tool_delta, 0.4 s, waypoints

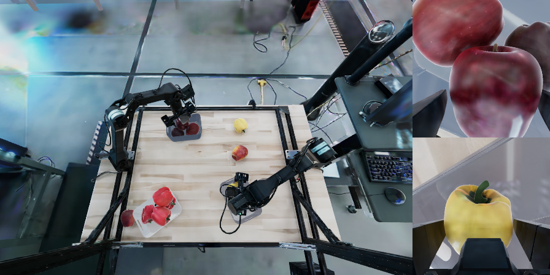R 134 890 113, -27 94 18, -13 15 -98, 80. L -147 854 492, 5 100 -8, -81 -1 -59, 76. Camera 932, -1 91 42, 100 1 0

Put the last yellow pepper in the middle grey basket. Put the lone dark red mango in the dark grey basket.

R488496458500500500501 L529528455499501499505
